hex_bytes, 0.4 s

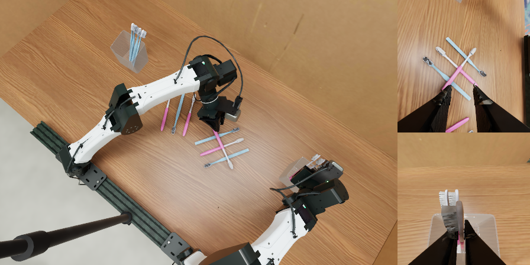R 381 805 84, 50 66 56, 75 -1 -66, 5. L 76 828 245, 31 77 -56, -46 -40 -79, 35. Camera 946, 1 97 26, 100 -1 0

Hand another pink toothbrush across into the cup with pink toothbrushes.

7EE8097FA7DE7EE82EFFF7FE7EA9117D1769B68A56
